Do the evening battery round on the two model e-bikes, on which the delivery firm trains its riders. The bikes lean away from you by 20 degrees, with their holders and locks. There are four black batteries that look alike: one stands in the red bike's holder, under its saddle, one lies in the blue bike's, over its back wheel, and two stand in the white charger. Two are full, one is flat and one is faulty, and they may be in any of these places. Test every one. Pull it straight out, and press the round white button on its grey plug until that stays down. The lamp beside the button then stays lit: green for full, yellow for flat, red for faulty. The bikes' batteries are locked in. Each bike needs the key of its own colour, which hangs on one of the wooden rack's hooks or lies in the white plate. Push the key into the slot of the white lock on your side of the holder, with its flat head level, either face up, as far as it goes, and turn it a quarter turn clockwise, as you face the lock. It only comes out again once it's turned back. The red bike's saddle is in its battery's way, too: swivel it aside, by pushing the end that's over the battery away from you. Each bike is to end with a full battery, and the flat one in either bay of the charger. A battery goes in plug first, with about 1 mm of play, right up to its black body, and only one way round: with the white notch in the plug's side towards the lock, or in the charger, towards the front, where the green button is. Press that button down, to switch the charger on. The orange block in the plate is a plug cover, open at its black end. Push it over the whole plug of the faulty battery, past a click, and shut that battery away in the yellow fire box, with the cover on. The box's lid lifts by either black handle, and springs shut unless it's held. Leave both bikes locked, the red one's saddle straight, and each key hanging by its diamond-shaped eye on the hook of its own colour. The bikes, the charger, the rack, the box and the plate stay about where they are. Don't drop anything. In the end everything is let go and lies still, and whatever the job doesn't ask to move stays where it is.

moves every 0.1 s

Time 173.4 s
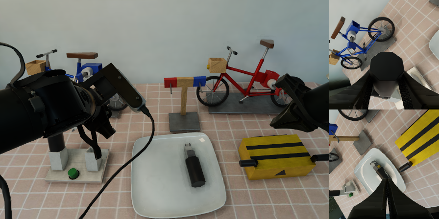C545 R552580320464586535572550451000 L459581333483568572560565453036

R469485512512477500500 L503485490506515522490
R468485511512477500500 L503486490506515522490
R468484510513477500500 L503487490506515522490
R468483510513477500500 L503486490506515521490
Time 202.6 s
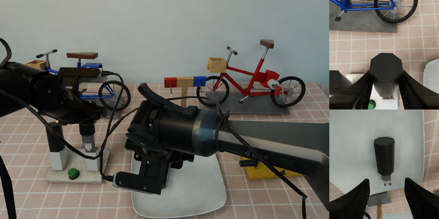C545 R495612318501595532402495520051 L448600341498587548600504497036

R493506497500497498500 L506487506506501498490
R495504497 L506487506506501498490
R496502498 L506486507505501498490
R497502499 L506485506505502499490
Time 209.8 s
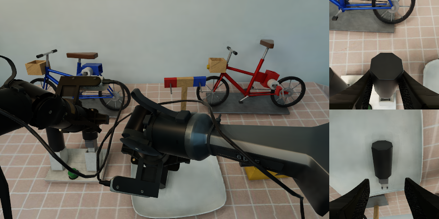C545 R493613317502595532402496517051 L449603339500584554600502497036

L501508496
L501508496
L501509496
L500507497501499500490
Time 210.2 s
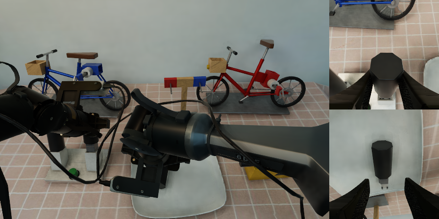C545 R493613317502595532402496517051 L449605338500584554600502497036

L500506496
L500506495502499500490
L500507495
L500505496502500500490
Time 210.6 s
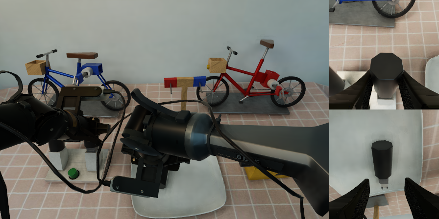C545 R493613317502595532402496517051 L449607336500583556600502498036

L499506497
L499506497
L500508496
L500507497
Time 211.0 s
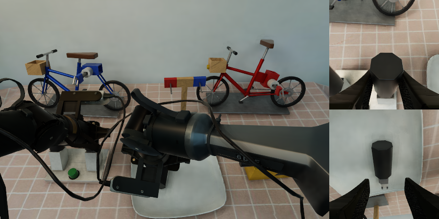C545 R493613317502595532402496517051 L449609335500582557600502498036

L500507497
L500508497
L500510496498500500490
L499510496
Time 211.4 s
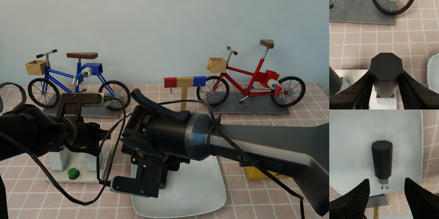C545 R493613317502595532402496517051 L449610335500582558600502498036

L499510496
L499509496
L499509496
L499509496
L499509496
L500500500500500500490
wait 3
R501512499500499499500 L500501500500500500528
R502524497499499497500 L500501500500500500528
R503532497499500497500 L500501499500500500524
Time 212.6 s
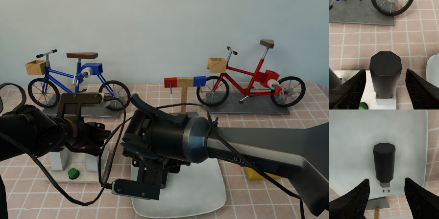C545 R494617317504595531401499517051 L450610335500581558600501498059

R502534497500500497500 L499501499499500500506
R501528500 L499493493
R500522502 L499484487
R500517503 L498474479
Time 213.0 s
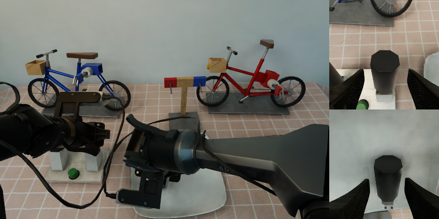C545 R495626317507595532401501517051 L450606333501581559600501497062

R500514503 L498469473
R500511502 L498474476
R500507501 L488494478493500502460
R501505501 L480510481489500503460
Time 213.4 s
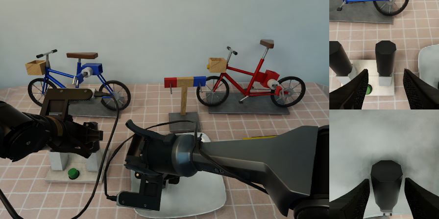C545 R494628317506595532401501517051 L448600326500582557600502497041

R502503501 L476518482487501503460
R502503501 L478520483487501501469
R502503500 L482519485489501500482
R501502501 L486517487490501499500
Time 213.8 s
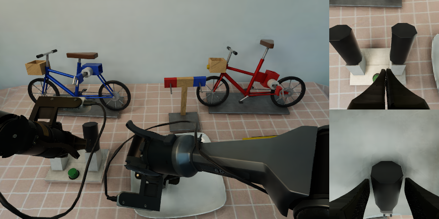C545 R494629317506595532401501516051 L441604322500588548600503495000

R501502501 L489516489491501499500
L491514490492501499500
L493513491493501499500
L494512491494501499500
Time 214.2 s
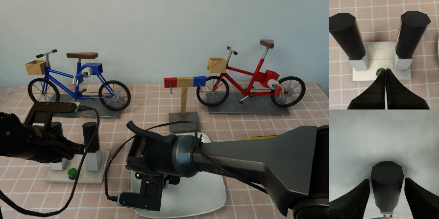C545 R494629317506595532401501517051 L439607320501590543600502494000

L494512492494500499500
L494512492493500499500
L495511493494500499500
R500500500500500500460 L497508493495500499500
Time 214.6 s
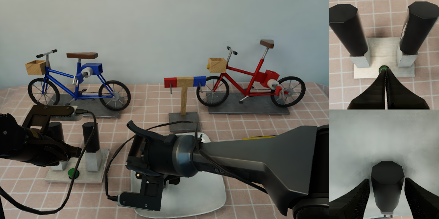C545 R494629317506595532401501517045 L437609319502591540600501493000

R500499500500500500460 L499506495496500499500
R500499500500500500462 L500505496496500499500
R500500500500500500465 L500505496496500499500
R500500500500500500465 L499505496497499499500
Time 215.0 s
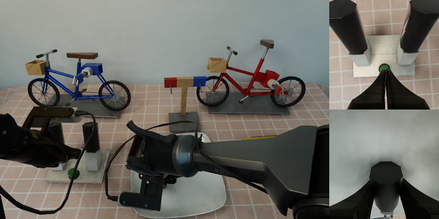C545 R494629317506595532401501517036 L437610318502592539600500493000

R500500500500500500465 L500503497
L500502499
L500502499
hold
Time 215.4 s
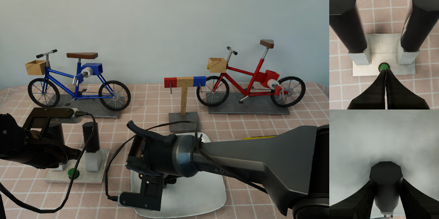C545 R494629317506595532401501517036 L437610318503593538600500493000

hold
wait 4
R501494500 L500512502
R500489500 L500524504
R500482499 L500529506
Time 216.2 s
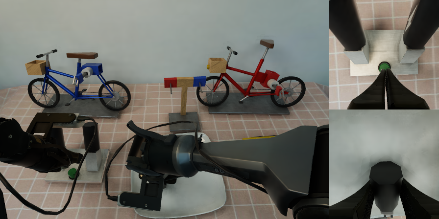C545 R495629317507595532401501517036 L437616317502593535600500494000

R500476500 L500527508
R499469500 L500519508
R497467501 L500512506
R497470500501499503490 L500508505
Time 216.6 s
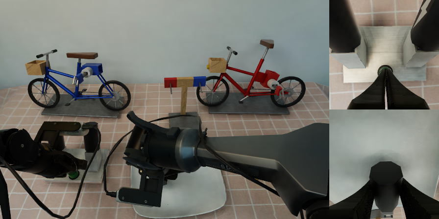C545 R495623317507595532401502517036 L437623318503593536600499494000

R497477500 L500504504
R497480500 L500503504
R498481500 L500502504
R498480500 L500503504
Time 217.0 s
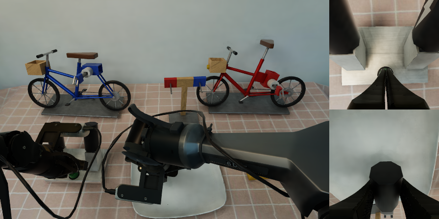C545 R495620317506595532401501516036 L437624319503593537600499494000

R497480500 L500504503
R497480501 L500505502
R497480500 L500505501
R497482500 L500504501
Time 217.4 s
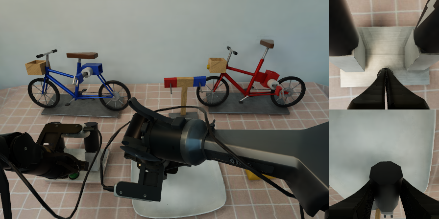C545 R495617317506595532401501516036 L437625319503593537600499494000

R497485500 L500503501
R497488500 L500502501
R497489500 L500502501
R497489500 L500502501
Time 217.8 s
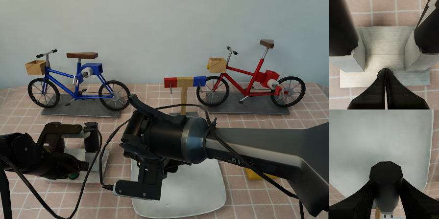C545 R495615317506595532401501516036 L437625319503593537600499494000

R498491500 L500502501
R499494500
R499498500
hold
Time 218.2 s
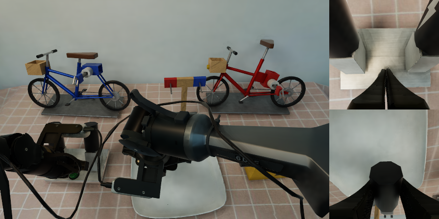C545 R494613317505595532401499516036 L437625320503592538600500494000

L500502499
hold
L500502498
R505491505500506505490 L500502498
R511480511501513510490 L500503498
R515472515501518513490 L500491498
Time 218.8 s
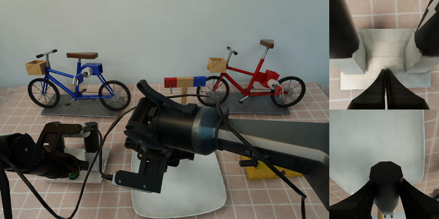C545 R496609319502595532403494523036 L437625320503592539600500494000

R517471517501521514490 L500479498
R517472516501521515490 L500464497
R517473515501521515490 L500450501
R517473514501521515490 L491452494506500500540
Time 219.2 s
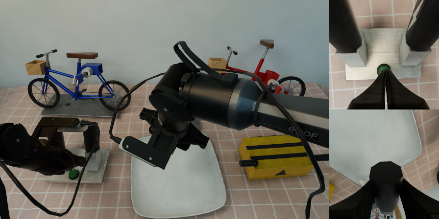C545 R502599325495594534413479544036 L437617318503593536600499494005

R517473514501520515490 L482460483509499500540
R511483509500514511490 L484474484508500500540
R511483509500514511490 L484478500509500500536
R512481510501516512490 L481476517511499500523
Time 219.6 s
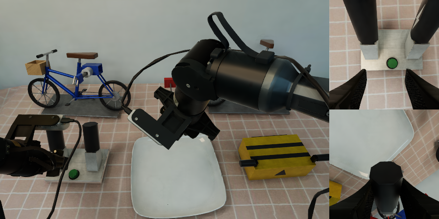C545 R507592328490593536425469559036 L431610315503591542600499495060

R509485509501513510490 L484478518510499500510
R511482510501514511490 L485476529511499501500
R512481510501515512490 L485477537510499501500
R510484509501512511490 L488481533509499501500
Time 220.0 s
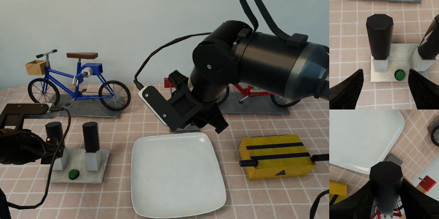C545 R511585331487591539439462569036 L426606322502587549600500496065

R511481510502514512490 L492485521507499501500
R513479511502516514490 L497488511505499501500
R517477513501519516490 L498490507503499500500
R519475514501520517490 L498490507503499500500
